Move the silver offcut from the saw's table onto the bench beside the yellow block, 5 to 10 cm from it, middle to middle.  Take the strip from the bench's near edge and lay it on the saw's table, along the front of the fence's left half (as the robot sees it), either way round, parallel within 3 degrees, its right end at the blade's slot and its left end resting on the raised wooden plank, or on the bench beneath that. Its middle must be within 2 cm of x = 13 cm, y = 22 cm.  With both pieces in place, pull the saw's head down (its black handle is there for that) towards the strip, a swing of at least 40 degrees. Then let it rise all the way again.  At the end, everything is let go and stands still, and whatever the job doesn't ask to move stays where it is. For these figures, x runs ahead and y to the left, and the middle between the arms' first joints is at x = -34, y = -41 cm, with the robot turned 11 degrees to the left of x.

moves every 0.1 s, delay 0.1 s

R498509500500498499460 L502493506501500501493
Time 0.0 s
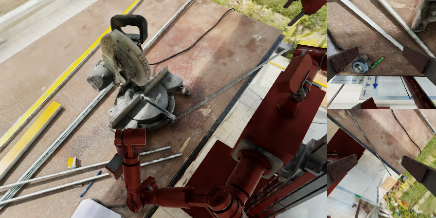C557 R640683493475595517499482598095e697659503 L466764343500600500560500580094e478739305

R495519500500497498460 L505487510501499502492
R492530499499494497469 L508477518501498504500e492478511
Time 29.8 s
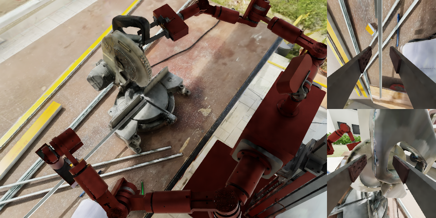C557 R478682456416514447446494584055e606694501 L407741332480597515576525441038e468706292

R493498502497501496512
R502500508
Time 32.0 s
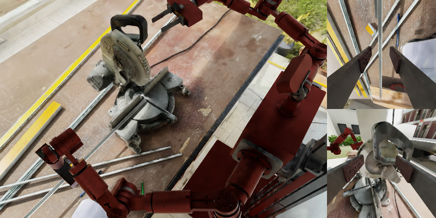C557 R495679472417517447446500584066e621692512 L407741332480597515576525441038e468706292

hold
hold
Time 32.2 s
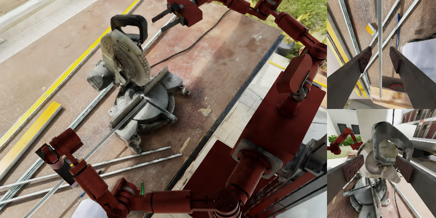C557 R495679472417517447446500584066e621692512 L407741332480597515576525441038e468706292

done
